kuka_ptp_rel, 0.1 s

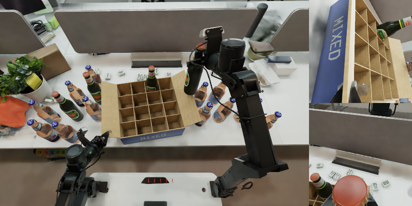R joints 15 100 126 -48 -3 0, 470 -170 446, 88 29 -38, 31 -95 -1, 29. L joints -4 20 14 -15 19 -54, 235 229 156, 84 -40 -37, 10 -56 82, 4. Camera -8 2 896, 48 0 -87, 0 -100 0

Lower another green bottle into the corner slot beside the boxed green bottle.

R: PTP_REL {A1 0.98, A2 0.98, A3 -0.99, A4 2.24, A5 0.43, A6 -0.02}
R: GRIP(0.0)
L: GRIP(0.0)
